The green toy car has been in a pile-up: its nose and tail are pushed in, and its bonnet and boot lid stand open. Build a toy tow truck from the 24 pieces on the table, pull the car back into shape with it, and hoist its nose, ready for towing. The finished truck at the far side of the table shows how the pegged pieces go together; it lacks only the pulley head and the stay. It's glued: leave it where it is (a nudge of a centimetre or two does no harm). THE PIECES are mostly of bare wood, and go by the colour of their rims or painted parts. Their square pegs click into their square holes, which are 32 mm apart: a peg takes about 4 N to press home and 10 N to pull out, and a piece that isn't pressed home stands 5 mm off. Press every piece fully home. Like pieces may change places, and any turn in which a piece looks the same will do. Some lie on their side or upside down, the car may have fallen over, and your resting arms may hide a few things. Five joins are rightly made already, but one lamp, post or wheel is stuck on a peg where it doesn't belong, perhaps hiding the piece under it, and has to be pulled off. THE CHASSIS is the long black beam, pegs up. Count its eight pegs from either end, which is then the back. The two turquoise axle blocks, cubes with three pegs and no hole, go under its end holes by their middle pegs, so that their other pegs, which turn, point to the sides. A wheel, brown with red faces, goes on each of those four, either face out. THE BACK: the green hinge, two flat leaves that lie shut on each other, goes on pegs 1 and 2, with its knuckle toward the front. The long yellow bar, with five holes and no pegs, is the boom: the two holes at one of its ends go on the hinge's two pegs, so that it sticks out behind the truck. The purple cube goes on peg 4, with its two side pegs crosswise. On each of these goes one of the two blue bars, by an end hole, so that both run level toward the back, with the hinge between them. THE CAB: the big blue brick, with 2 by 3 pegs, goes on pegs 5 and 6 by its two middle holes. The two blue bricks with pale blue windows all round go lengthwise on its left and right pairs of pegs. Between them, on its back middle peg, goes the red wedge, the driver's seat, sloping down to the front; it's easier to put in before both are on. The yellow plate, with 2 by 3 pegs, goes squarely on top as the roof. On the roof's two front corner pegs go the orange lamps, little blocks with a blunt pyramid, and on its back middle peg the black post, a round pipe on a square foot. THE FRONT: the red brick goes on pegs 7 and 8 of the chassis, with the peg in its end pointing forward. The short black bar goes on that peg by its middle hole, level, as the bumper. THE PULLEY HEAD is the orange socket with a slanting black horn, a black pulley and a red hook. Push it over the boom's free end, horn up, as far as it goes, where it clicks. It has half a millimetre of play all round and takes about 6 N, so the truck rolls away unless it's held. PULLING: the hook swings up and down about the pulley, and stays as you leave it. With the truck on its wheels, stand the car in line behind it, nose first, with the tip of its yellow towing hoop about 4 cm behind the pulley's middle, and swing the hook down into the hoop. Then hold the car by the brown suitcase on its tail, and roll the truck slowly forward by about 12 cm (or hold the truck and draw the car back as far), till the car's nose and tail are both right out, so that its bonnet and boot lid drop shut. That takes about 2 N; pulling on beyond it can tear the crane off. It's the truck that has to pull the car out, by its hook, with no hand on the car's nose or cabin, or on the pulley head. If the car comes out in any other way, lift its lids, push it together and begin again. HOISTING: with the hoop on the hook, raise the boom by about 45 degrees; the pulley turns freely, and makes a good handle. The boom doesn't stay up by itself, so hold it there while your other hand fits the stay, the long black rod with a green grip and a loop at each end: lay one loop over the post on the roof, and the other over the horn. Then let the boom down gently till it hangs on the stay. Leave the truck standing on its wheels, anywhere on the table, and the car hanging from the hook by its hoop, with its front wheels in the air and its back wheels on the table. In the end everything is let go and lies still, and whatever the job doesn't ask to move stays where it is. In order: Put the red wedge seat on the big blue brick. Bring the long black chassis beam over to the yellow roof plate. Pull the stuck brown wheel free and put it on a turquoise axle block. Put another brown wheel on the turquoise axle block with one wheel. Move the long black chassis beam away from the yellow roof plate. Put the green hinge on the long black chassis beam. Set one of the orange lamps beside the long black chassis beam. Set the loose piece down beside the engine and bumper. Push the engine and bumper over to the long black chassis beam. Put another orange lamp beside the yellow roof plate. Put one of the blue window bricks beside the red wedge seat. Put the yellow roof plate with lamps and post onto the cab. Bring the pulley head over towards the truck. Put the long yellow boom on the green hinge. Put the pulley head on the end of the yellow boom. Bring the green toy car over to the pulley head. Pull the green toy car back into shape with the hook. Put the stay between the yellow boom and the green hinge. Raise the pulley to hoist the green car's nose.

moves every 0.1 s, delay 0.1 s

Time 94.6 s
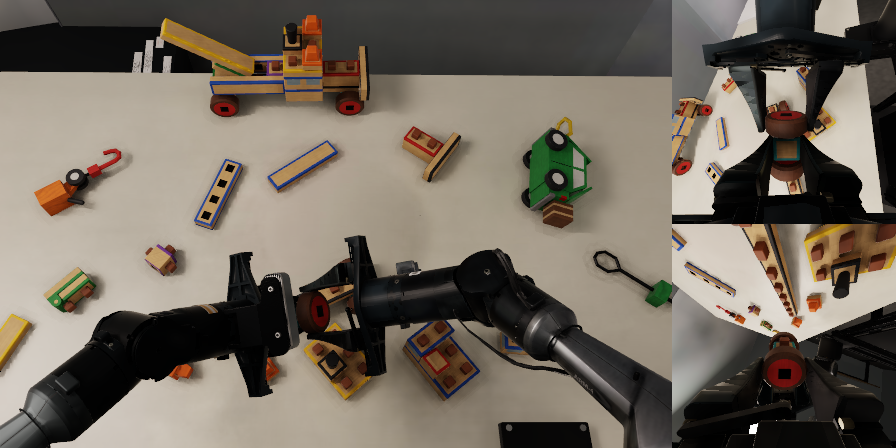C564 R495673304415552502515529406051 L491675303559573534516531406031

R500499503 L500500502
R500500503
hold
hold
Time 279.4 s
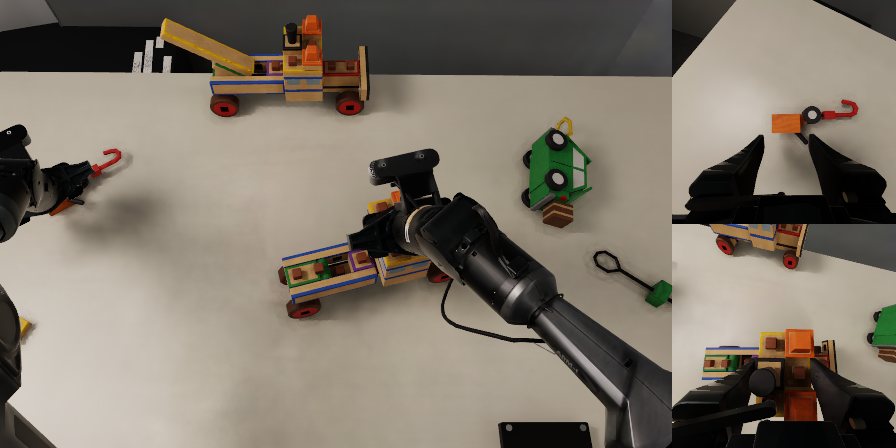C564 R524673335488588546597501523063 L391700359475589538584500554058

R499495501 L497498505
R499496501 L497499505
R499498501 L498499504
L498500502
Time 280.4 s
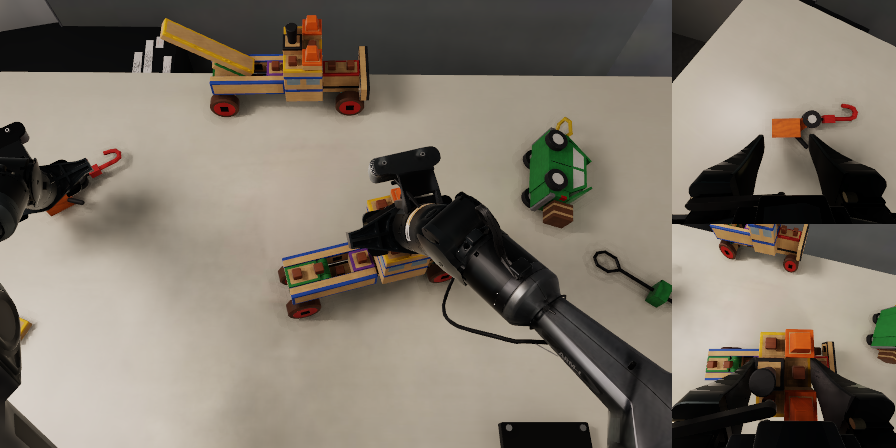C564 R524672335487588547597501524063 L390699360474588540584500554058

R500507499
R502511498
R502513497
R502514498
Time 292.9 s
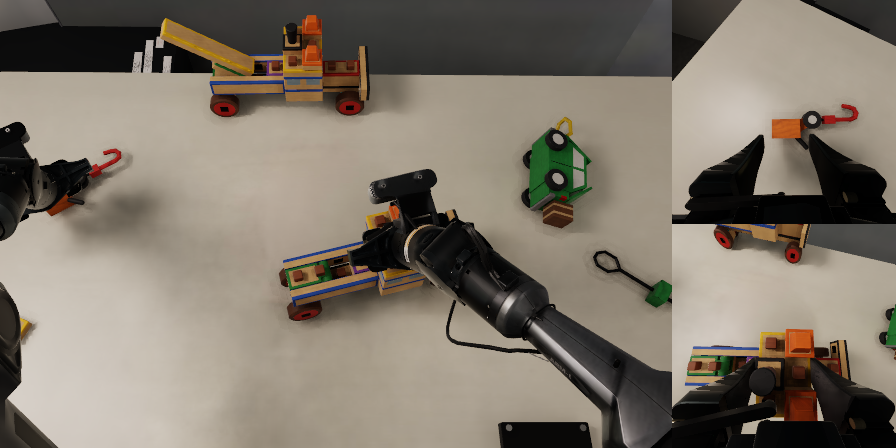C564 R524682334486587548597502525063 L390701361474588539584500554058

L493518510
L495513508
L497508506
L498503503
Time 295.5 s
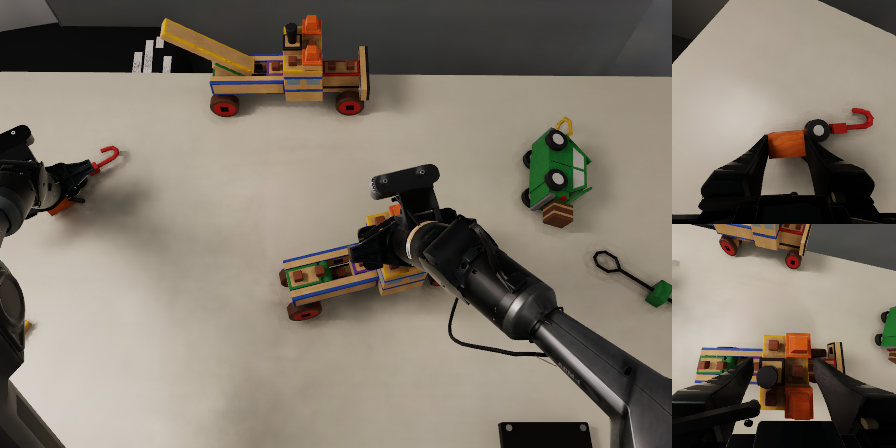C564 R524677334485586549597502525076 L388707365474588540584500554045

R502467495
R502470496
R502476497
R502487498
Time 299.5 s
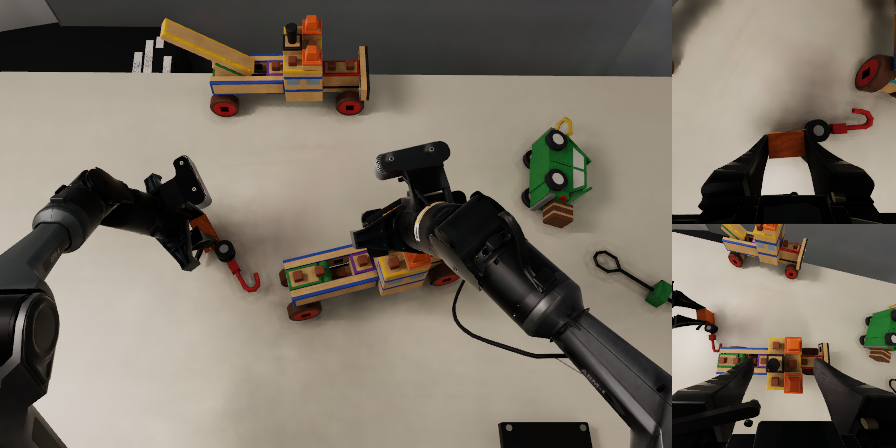C564 R524664332486586548597502525076 L453707348543587522546501411045

R488499507501499500467 L500500500500500500514
R476498514502499500467 L500500500500500500508
R456501522504497500481
R443506526505497499500
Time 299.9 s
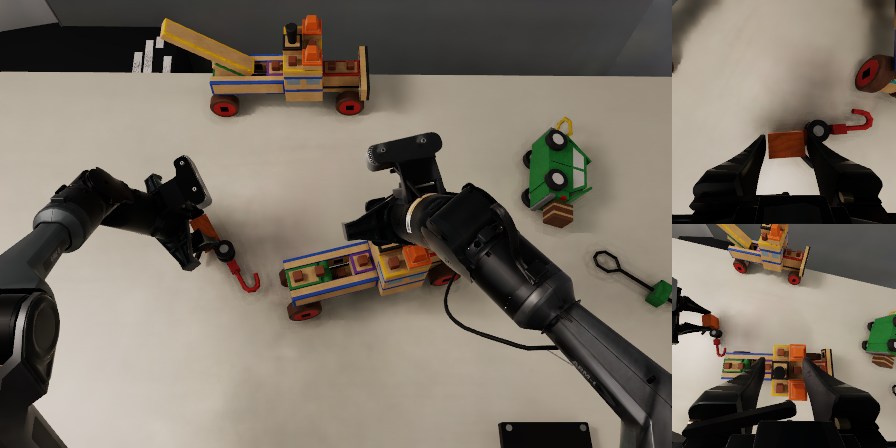C564 R520663335484585550597503526046 L453707348543587522546500411053

R432514526507496499500 L491488496
R425519524508496500500 L482476493500499501500
R423527519509495501500 L457474488499494503500
R422532514509494502500 L435477483498489504500
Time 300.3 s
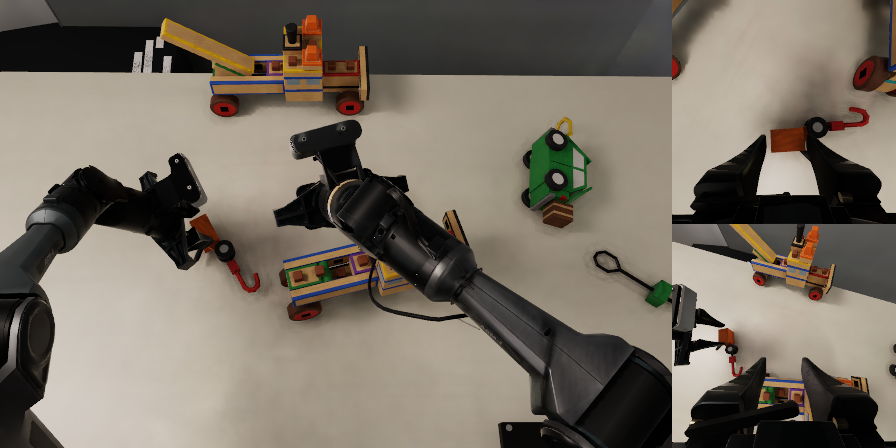C564 R497667343482582555595501530044 L450703347542587524546502411053

R425539507509494503500 L420486475496484506500
R426544501508493503500 L415493467494482506500
R432547495507493504500 L416497458492481506494
R437547491506492504500 L418498453492481506494
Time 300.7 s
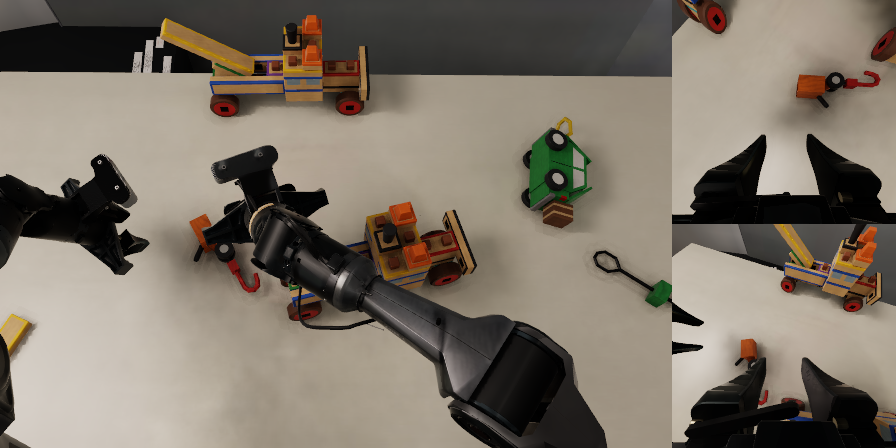C564 R473681345476577560593500537044 L424698342532590529561503421051

R447543491505493504500 L423500445492480506500
R455539492504493503500 L427501439491479505500
R469533500503495502500 L436502434490479505500
R480528507502497501500 L442502431490480504500
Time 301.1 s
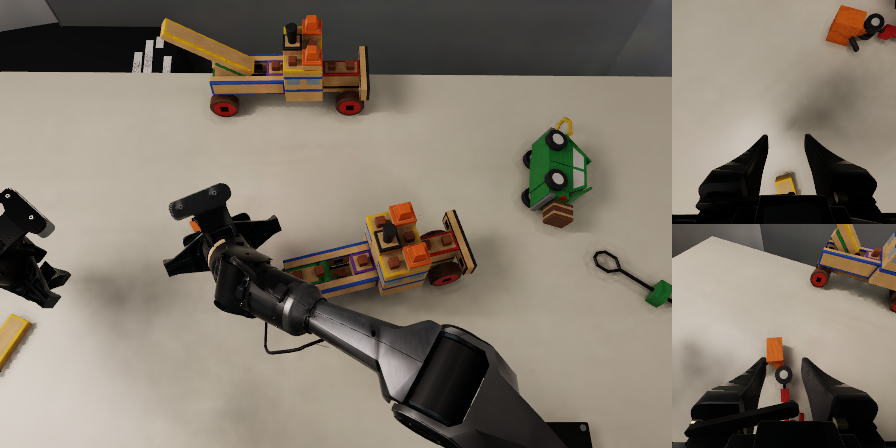C564 R457696342469573561590502543044 L397698326519594529578503438047

R489517507 L455505435491482503500
R495509505 L466508441492484502500
R498503503 L482517462494490501500
R498501503 L494525481496495500500
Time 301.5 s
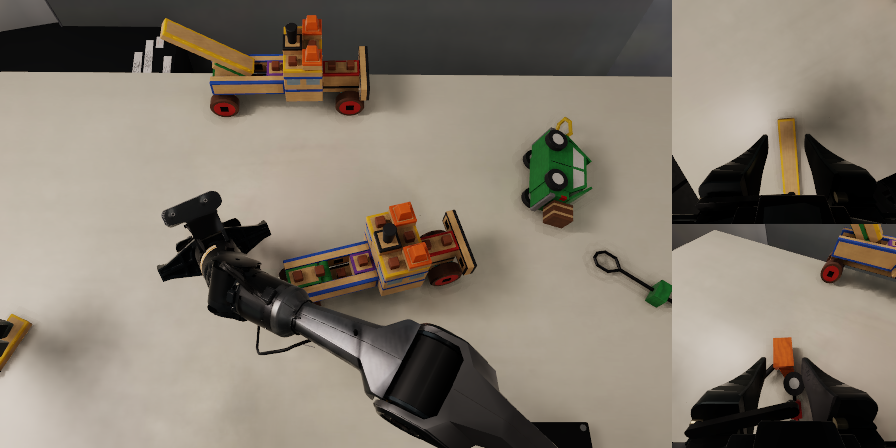C564 R454701343468573561589502545044 L382699307511596524589502455047

R498502502 L499519493
R499502502 L499512496
R499503501 L500505497
R500502501 L501503496
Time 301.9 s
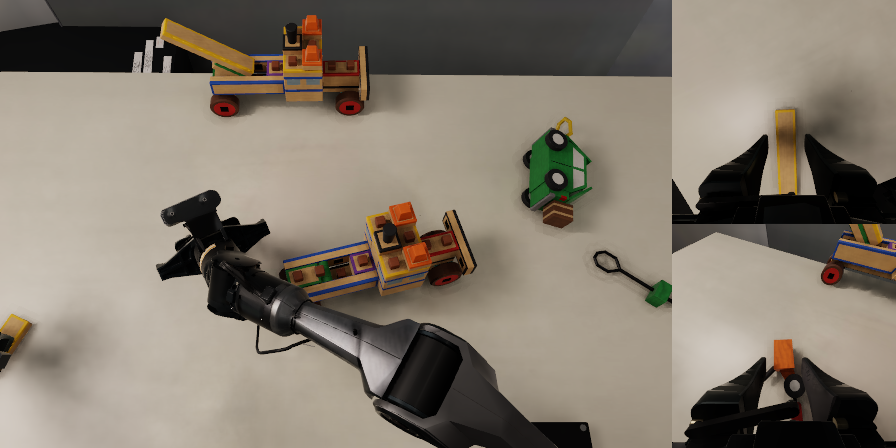C564 R453701343468572561589502545044 L381704304510597523591501458047

L502503496
L501503496
L501502497
L500501498
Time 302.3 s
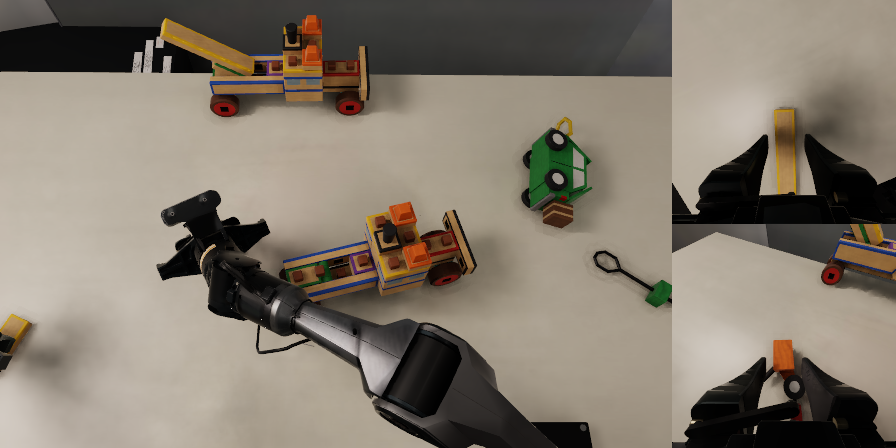C564 R453701344467572561589502545044 L381705304510597522591501458047

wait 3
R497508505500498500500 L499509502
R494516510500495499500 L499518505500498500500
R492519513500495499500 L500522506
R492518513499497499500 L501521507
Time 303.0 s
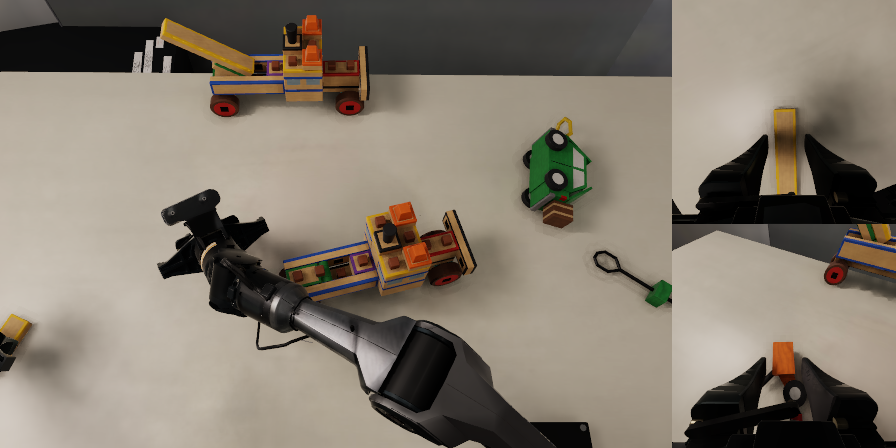C564 R452704346466572561588501547044 L381708304510597522591500459047

R493512509 L501514507
R494507505 L502509506
R497503501 L502504505
L502501504
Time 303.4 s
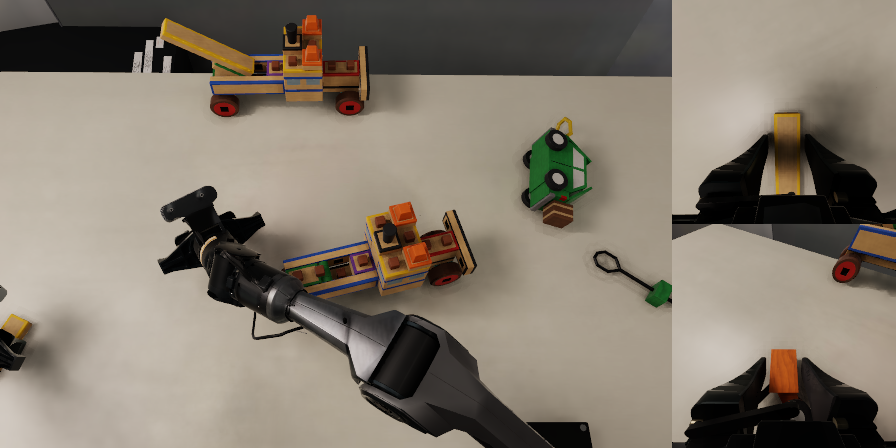C564 R450709349465572560587501549044 L381713305509597522592500460047

R501500499499500500472 L502500503501500500471
R501500499499500500472 L502500503501500500471
R501500499499500500485 L501500502500500500485
R501500499499500500488 L501500502500500500488
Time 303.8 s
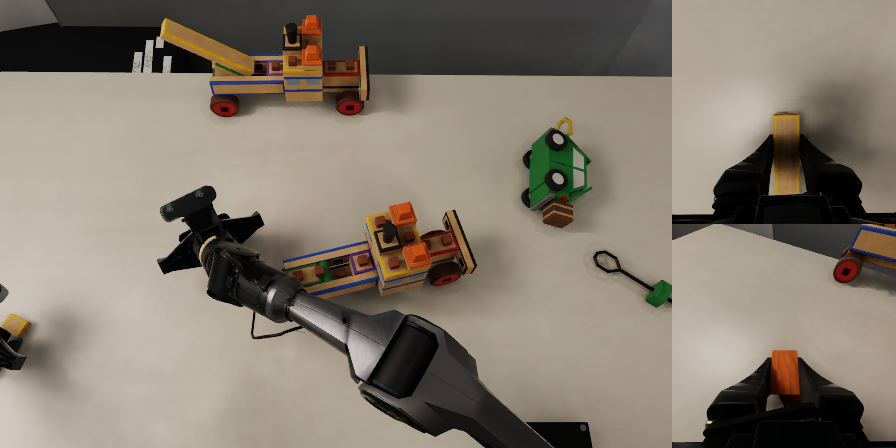C564 R450709349465572560587501550029 L381714305509597522592501460031

R501500499499500500488 L501499502501500500488
R501500499500500500488 L501499502500500500488
hold
hold
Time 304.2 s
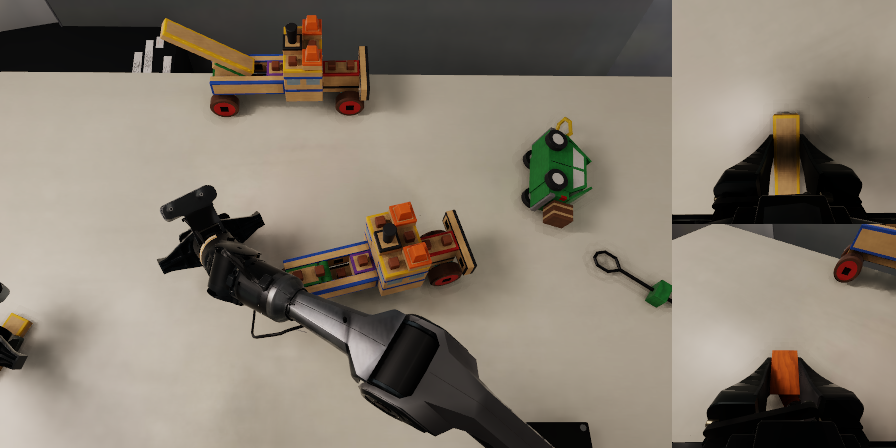C564 R450709349465572559587502550029 L381714306509597522591501459031

hold
hold
hold
R501486500
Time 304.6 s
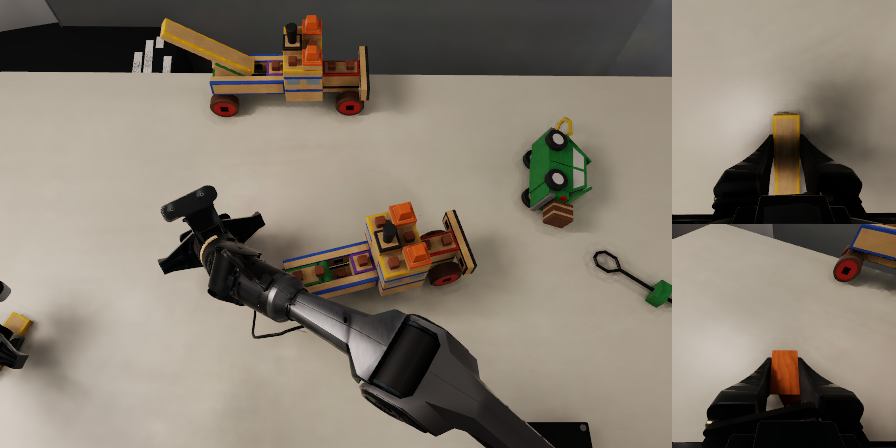C564 R450709349465573559587502550029 L382714306509597522591501459031

R502472500500501500490 L500500500
R511452497496503501490 L503487503500499500490
R518435495493504503490 L505475506501498499490
R529428485488504506490 L522467521501491496490
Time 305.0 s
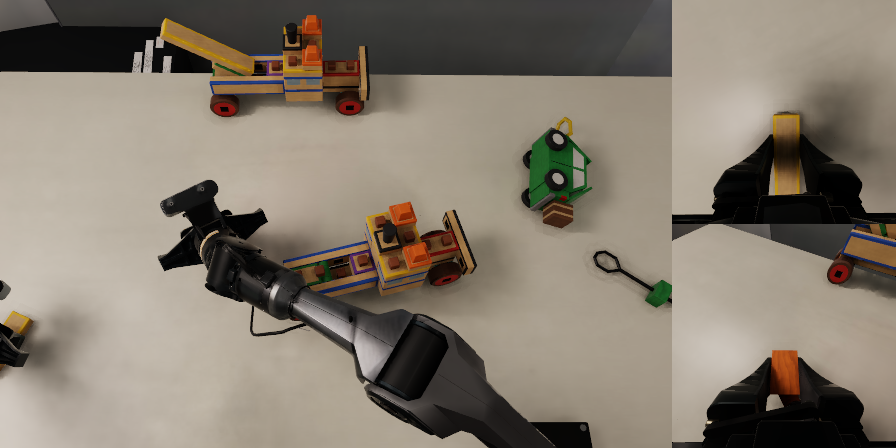C564 R452702348467575558588502548029 L382712307509597523592501461031

R538429477483504507490 L539466533500485493490
R545442463479503509490 L557470539499479490490
R548454453477501510490 L566472539499476488490
R548464445476500512490 L573473534499475486490
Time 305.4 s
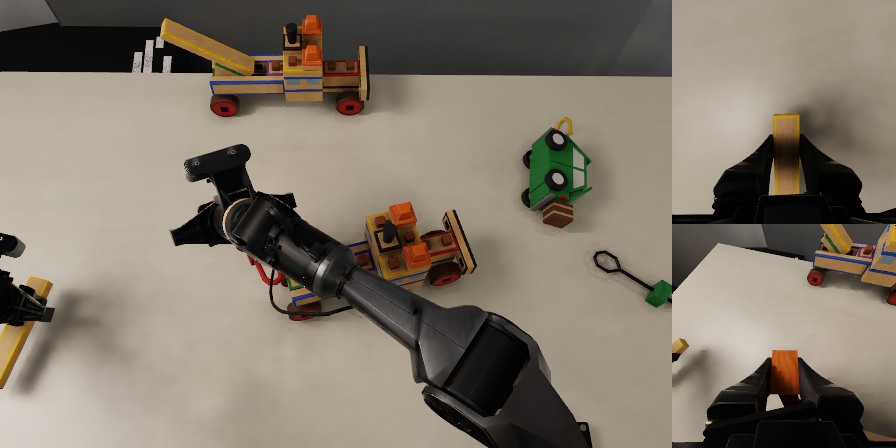C564 R465679340463581545590518540029 L395703318512596525597494477031

R547467440477500514490 L576473530499474485490
R545471437478501516490 L580474523497475484490
R543473435479502517490 L582474517496475483490
R540477433480502519490 L584474508495476482490
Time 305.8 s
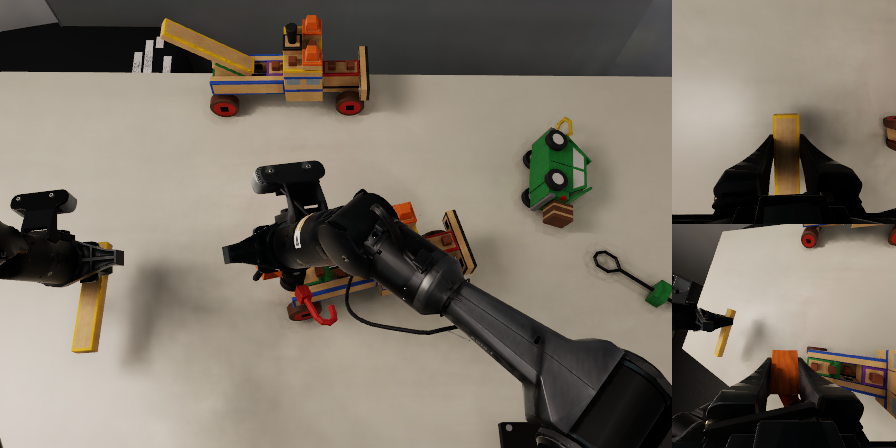C564 R483668321452584524586540530029 L421695328520594527597478504031

R539480431481503520490 L584474502494476481490
R536484433483504521490 L584475493492477481490
R533486435484505522490 L583475487491477481490
R527491444486505521490 L578475480489479482490
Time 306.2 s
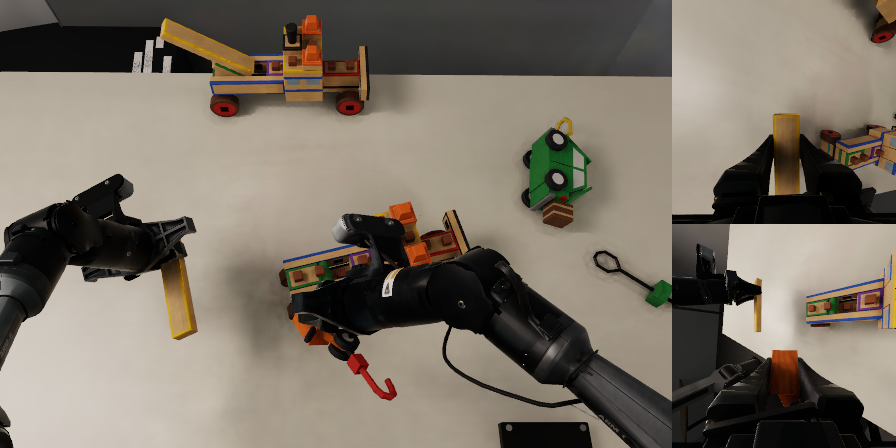C564 R498662298436577510577562514029 L449688329532591527587461531031

R522493452488506521490 L574476476488480483490
R507498477493504515490 L562478474489483485490
R495501500497502510490 L553480474489486487490
R491499510500501505490 L541483478491489490490
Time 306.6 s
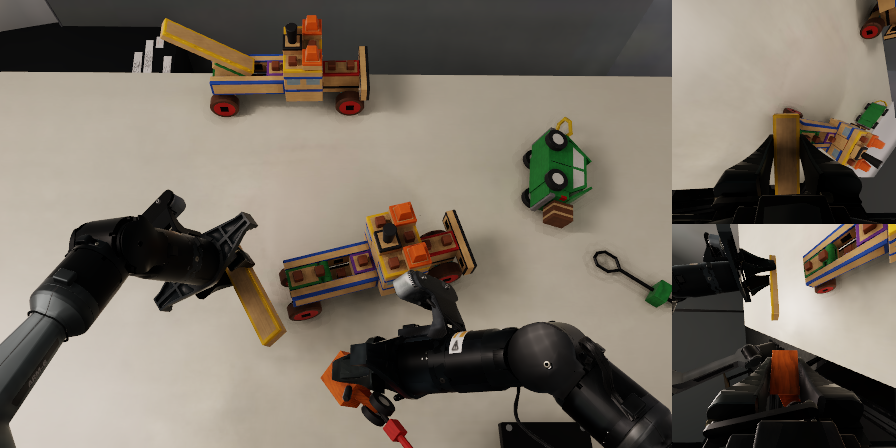C564 R506662284424565504565576501029 L473682321542588522570453554031

R493498509500501503490 L532485481493491492490
R496498505 L519489488496495495490
R496497504 L509492495499498497490
R496497504 L503494499
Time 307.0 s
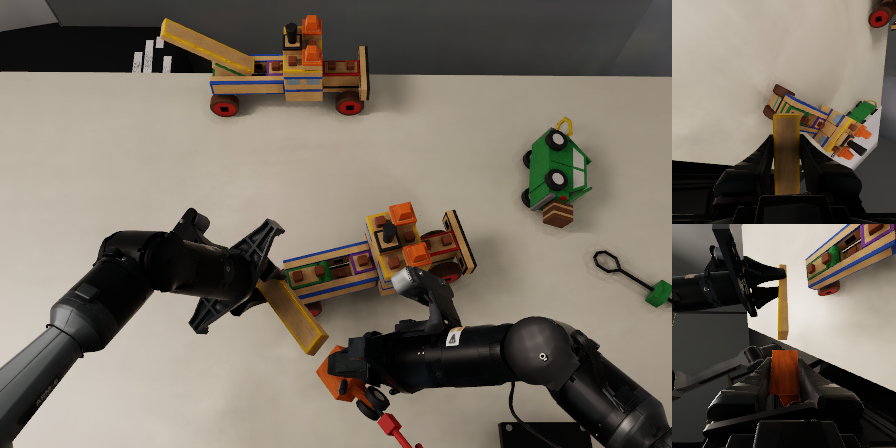C564 R505662285422563505563578500029 L483680315547586519560453565031

R496497503 L501494500
R497497503 L501494501
R498496503 L501494501
R498497502 L501495500
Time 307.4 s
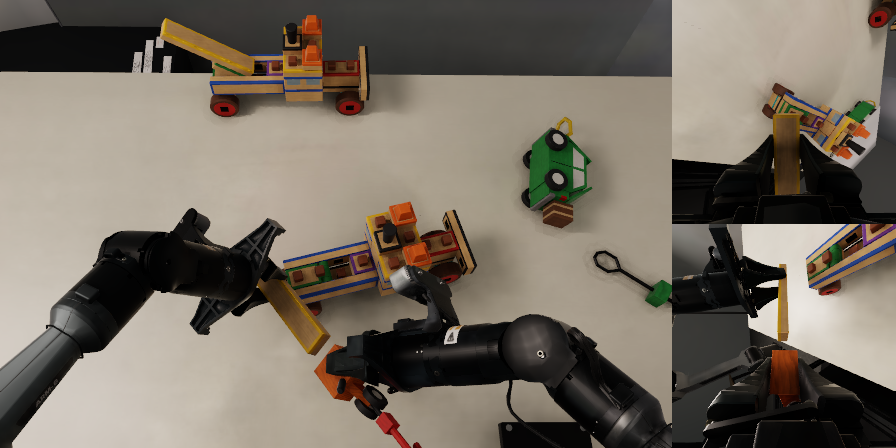C564 R504662286422562505562578499029 L483679315547586519560453565031

R499498501 L500497500
hold
hold
hold
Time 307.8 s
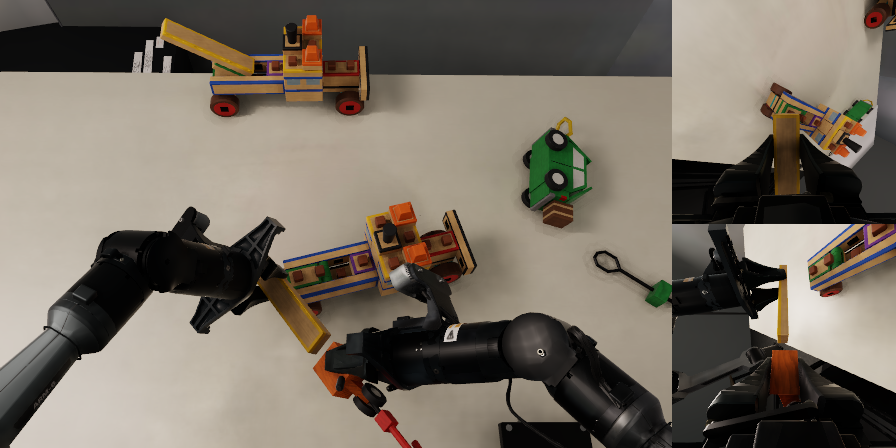C564 R504662286422562505562579500029 L483678315548586520560452564031

R498501502
R497502504
R496503506
R495503507
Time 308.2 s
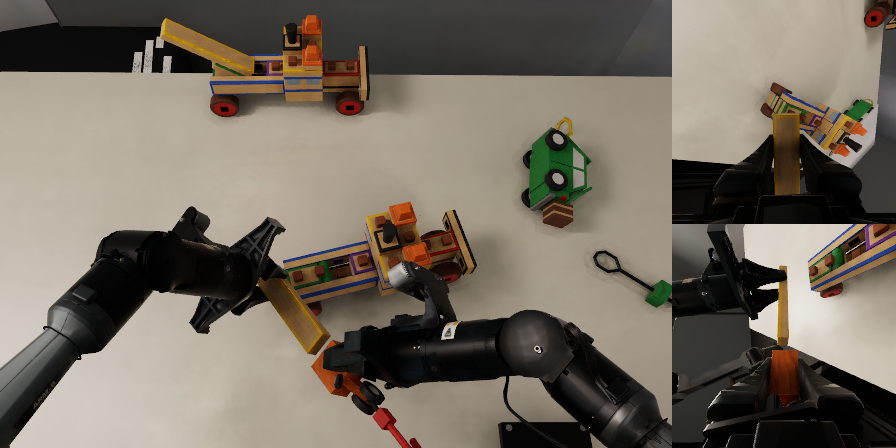C564 R503662287422562505562579500029 L483678315548586519560452564031

R495503507
R495503507
R497502505
R499501502
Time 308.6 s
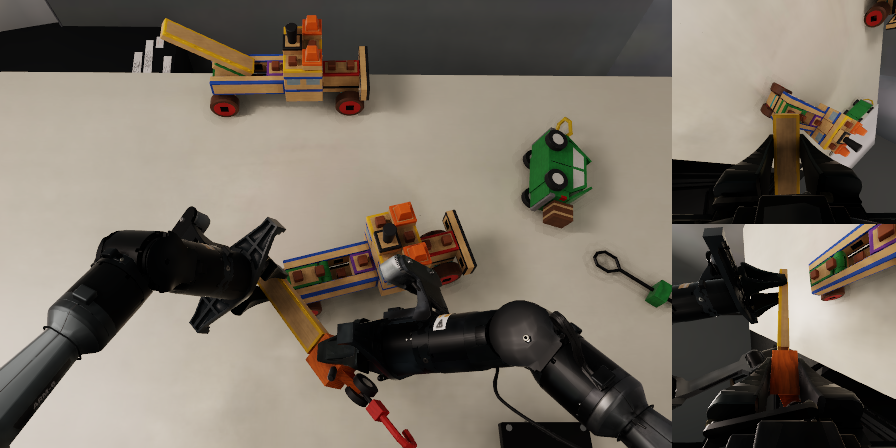C564 R502663289422562505562578500029 L483678315548586519560452564031

hold
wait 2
R499501502502499499490
R499502504504498496490
R497502504501501501490
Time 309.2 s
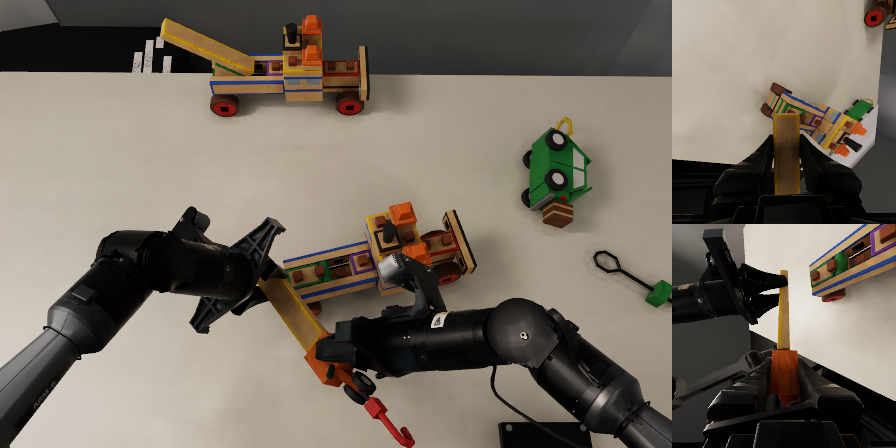C564 R501663290422562505562578500029 L483678315548586519560452564031

R497503502497503506490
R498505500496503506490
R499506501497502504490
R500505502501499496490
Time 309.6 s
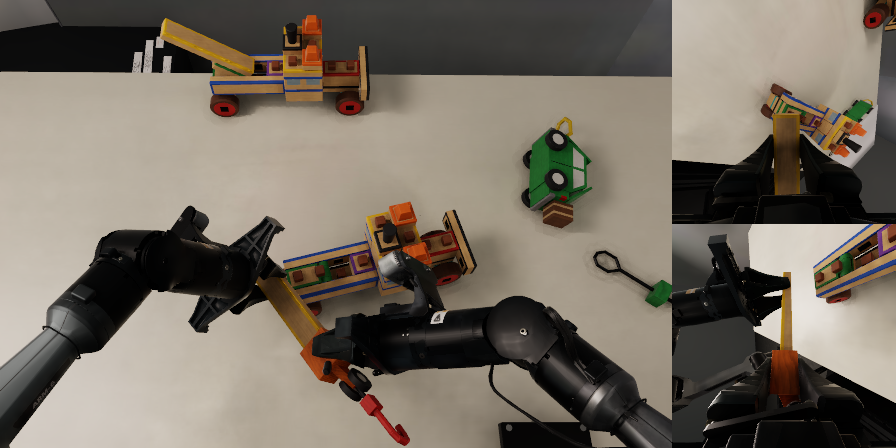C564 R500663291419558506558581499029 L483678316548586520560452564031

R502505504505497490490
R501505504504497491490 L502500498
R500504504503499494490 L502500498
R499505503498502502490 L502500498
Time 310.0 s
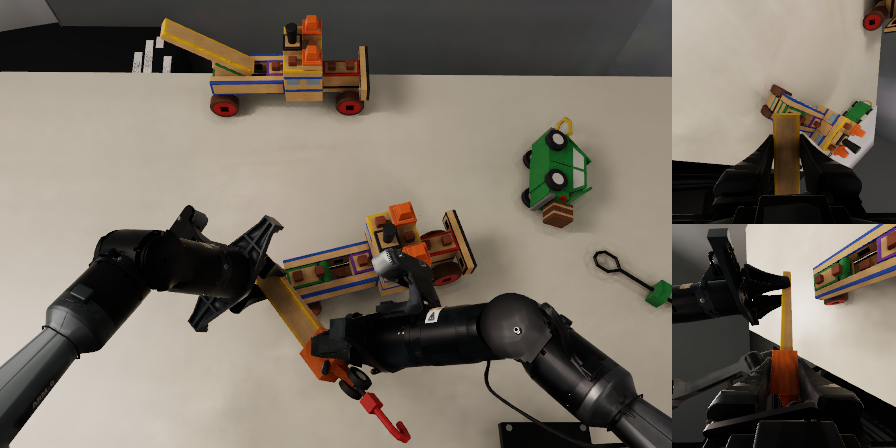C564 R500663291422562505562578503029 L483678316547586520560452564031

R498506503495505507490 L502500498
R499506504496505506490 L502500498
R500507506497504503490 L502500498
R500506507501502498490 L502500498
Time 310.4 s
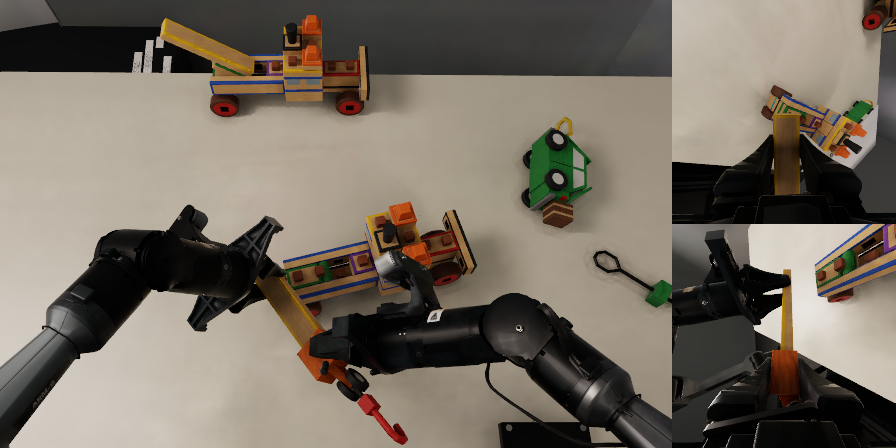C564 R499664291419558504558581499029 L482678316547586520561452563031

R500505508503500495490 L503499498
R500505507502500495490 L503499498
R500505507502501496490 L503499498
R500505506501501498490 L503499497
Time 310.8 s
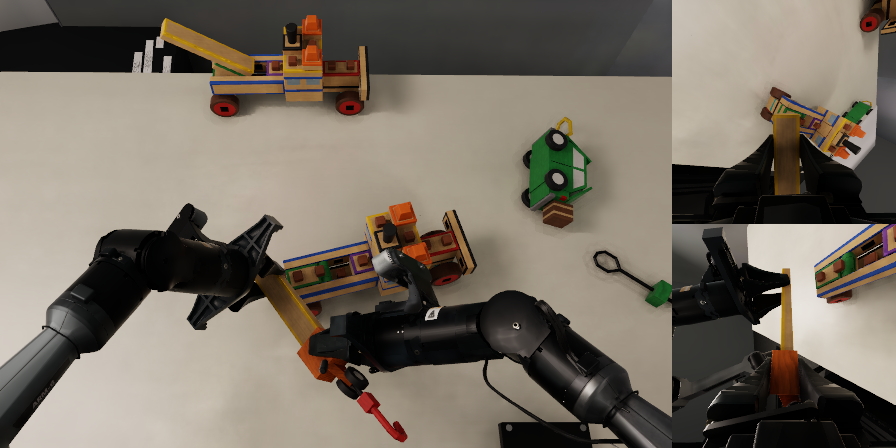C564 R499664291420560504560580500029 L482678317547586521561451563031

R500505506 L503500497
R500504506 L503500497
R500504506 L503499497
R500504506 L503499497
R500504506 L503500497
R502503505504500495490 L503500497
R503502504506499492490 L503499497
R502502504501503499490 L503499497
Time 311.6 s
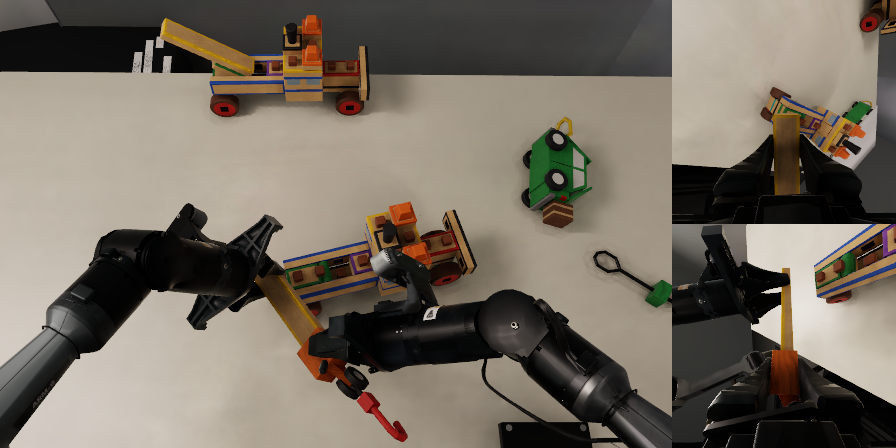C564 R499664291421561504561579502029 L482678317547586521561451563031

R501503504494507509490 L503500497
R501504504495507509490 L502500497
R501505504497505505490 L502500497
R502505505504500494490 L502500498
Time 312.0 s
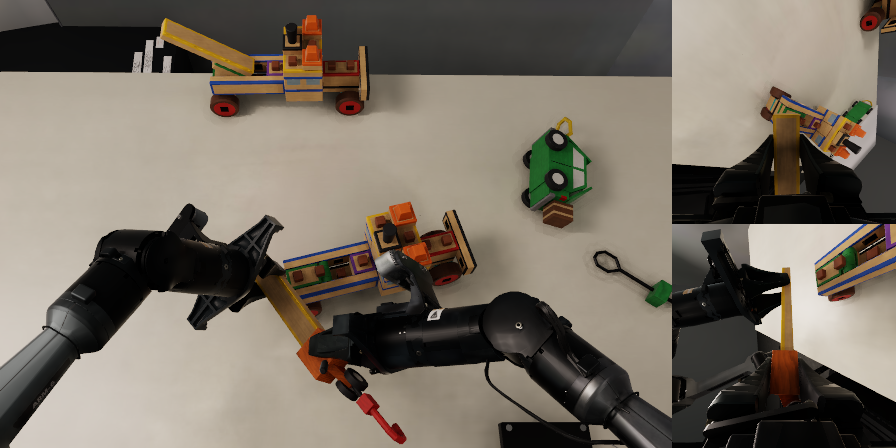C564 R499664291418557504557582497029 L482678317547586521561451563031

R503504507509496486490 L502499498
R502503507508497488490 L502499498
R500502507506499492490 L502500498
R499504507498504503490 L501500498
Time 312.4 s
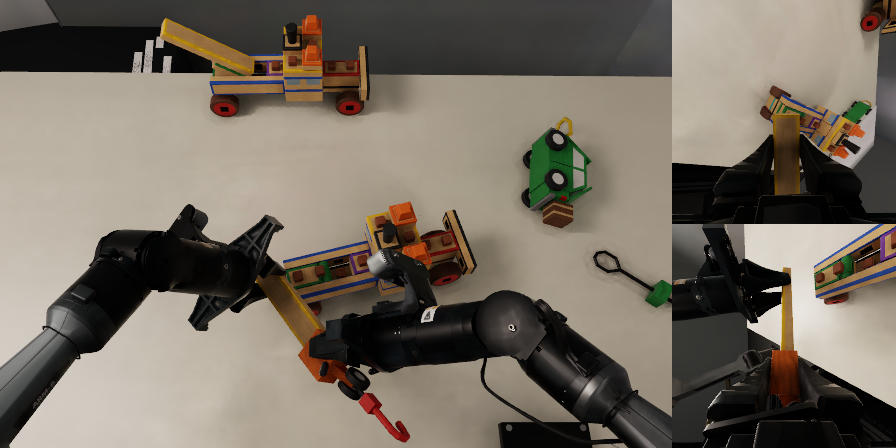C564 R500664291423564504564577504029 L483678316547586521560451564031

R499505506493508511490 L501500498
R499505507496506507490 L501500498
R500505508501503499490 L501500498
R501505508503501496490 L502500498
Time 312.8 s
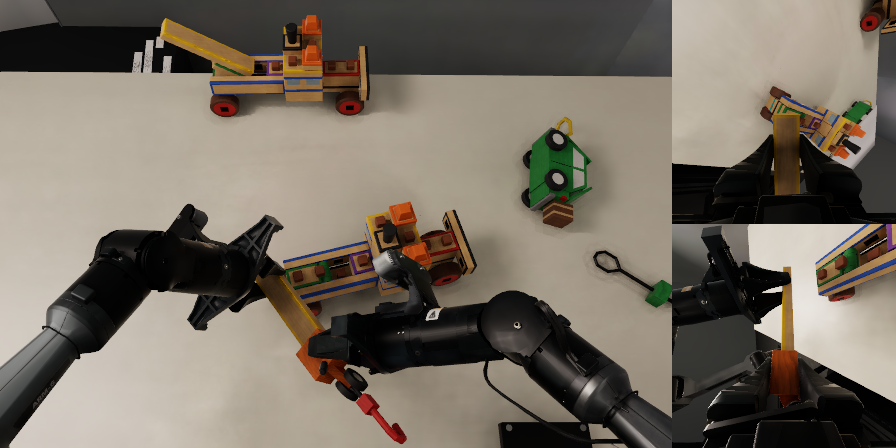C564 R499664291419558503558581499029 L483678317547586521560451563031

R501505508503502496490 L502500498
R501505508502502497490 L502500498
R501504508502502498490 L502500498
R501504508502502498490 L502500498
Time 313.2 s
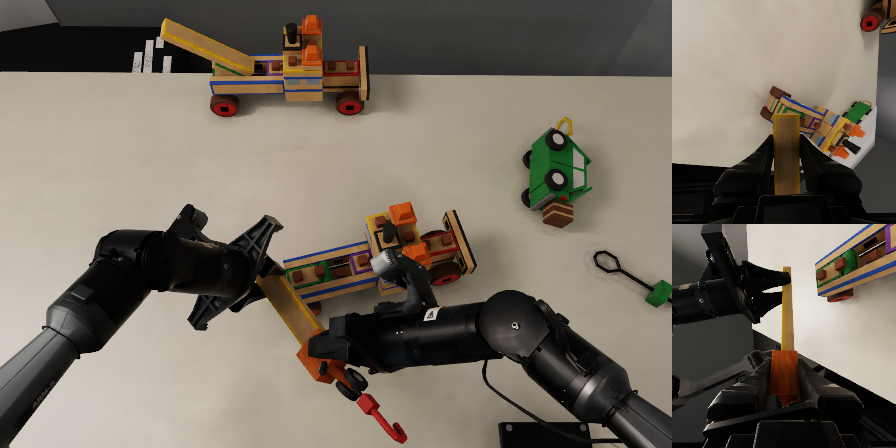C564 R499664291420560503560580500029 L483678317547586521560451563031

R501505508502502498490 L502500498
R501505508502502498490 L502500498
R501505507502502498490 L502500498
R502503506504501494490 L502500498
R504502505507499490490 L502500498
R502503505501503500490 L502500498
R501503505494508511490 L501500498
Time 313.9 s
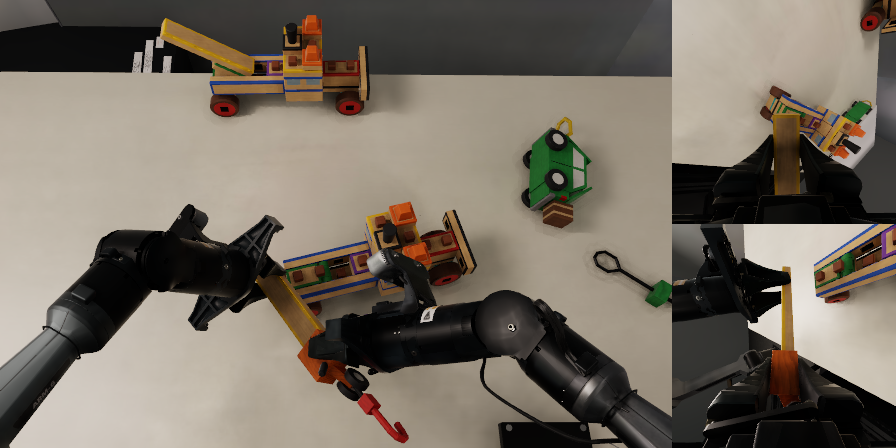C564 R499664290422563503563577503029 L483678316547586521560451563031

R501505506494508511490
R501506506496506506490
R502505506505500493490 L501500498
R503505507511495483490 L501500498
